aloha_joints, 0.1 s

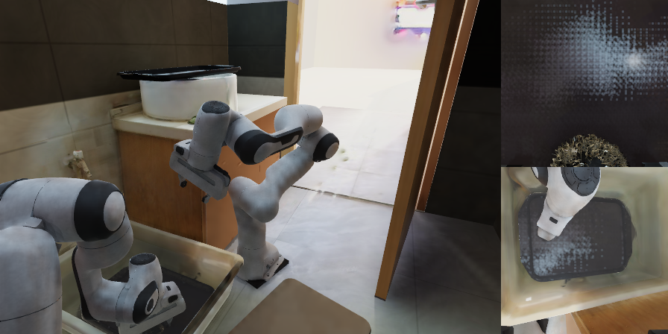R joints -15 -65 18 -151 -3 94 26, 85 -169 459, 34 -3 -94, 94 -8 34, 78. L joints 9 21 -2 -150 3 171 3, 146 6 30, -1 0 -100, -50 -87 0, 61. Camera -418 477 864, 40 -83 -38, -90 -44 0
[0.156, 0.366, -0.035, -2.616, 0.055, 2.984, 0.056, 0.79, -0.266, -1.133, 0.308, -2.638, -0.049, 1.646, 0.446, 1.00]

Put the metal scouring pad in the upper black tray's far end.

[0.134, 0.390, -0.015, -2.602, 0.058, 2.994, 0.048, 0.80, -0.266, -1.133, 0.308, -2.638, -0.049, 1.646, 0.446, 1.00]
